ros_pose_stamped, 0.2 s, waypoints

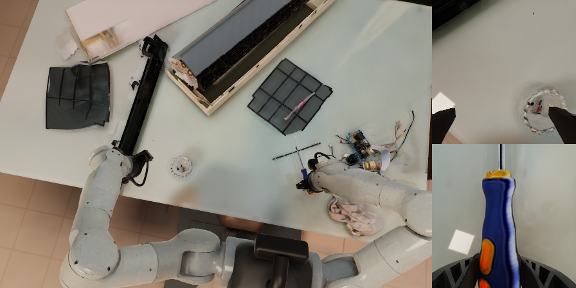R 303 -175 63, 1 1 -100, 41 -91 0, 30. L 243 467 159, 21 -15 -97, 76 -60 26, 79. Camera 87 158 1306, 25 5 -97, 18 -98 0
right_pose: {position: {x: 0.3034, y: -0.1754, z: 0.0630}, orientation: {x: -0.977, y: -0.211, z: -0.007, w: 0.002}}
right_gripper: {position: 0.0299}
left_pose: {position: {x: 0.2430, y: 0.4674, z: 0.1593}, orientation: {x: 0.891, y: 0.435, z: 0.059, w: 0.116}}
left_gripper: {position: 0.0788}

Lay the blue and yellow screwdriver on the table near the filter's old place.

right_pose: {position: {x: 0.2800, y: -0.1138, z: 0.0572}, orientation: {x: -0.971, y: -0.241, z: -0.001, w: -0.003}}
right_gripper: {position: 0.0000}
left_pose: {position: {x: 0.2427, y: 0.4674, z: 0.1591}, orientation: {x: 0.891, y: 0.435, z: 0.059, w: 0.115}}
left_gripper: {position: 0.0796}
